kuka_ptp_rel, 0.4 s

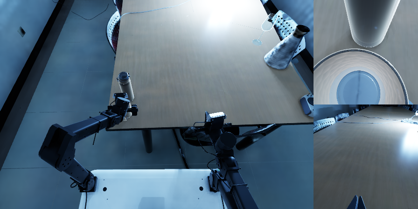R joints 3 33 9 20 -6 0, 288 -267 184, 98 16 -10, 16 -99 0, 0. L joints -29 96 53 -6 -22 -21, 389 163 68, 69 4 -72, 5 -100 0, 85. Camera -84 -24 891, 52 0 -86, 0 -100 0

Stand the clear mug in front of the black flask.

L: PTP_REL {A1 -3.48, A2 -9.24, A3 0.43, A4 -10.75, A5 -2.37, A6 -2.93}
L: GRIP(85.0)
